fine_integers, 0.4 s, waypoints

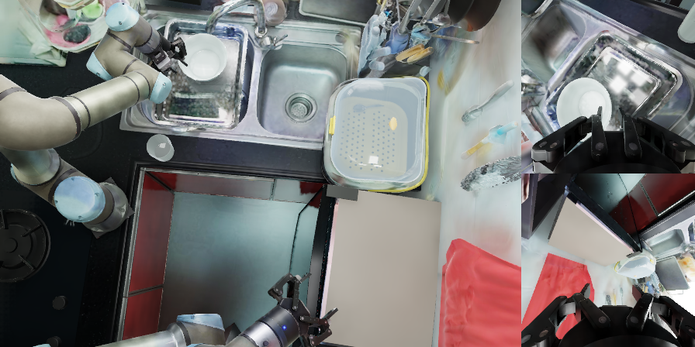R 372 -233 597, 84 -1 -54, 0 100 -1, 87. L 436 538 235, 25 -22 -94, -97 0 -25, 36. Camera 305 -102 1660, 10 15 -98, 82 -57 0
37196,-23259,59703,-88,21377,-137,8694,43591,53782,23526,-21426,22000,-5177,3572

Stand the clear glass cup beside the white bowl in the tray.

37195,-23260,59706,-88,21377,-138,8692,43202,54158,25258,-19949,23071,-5062,7810
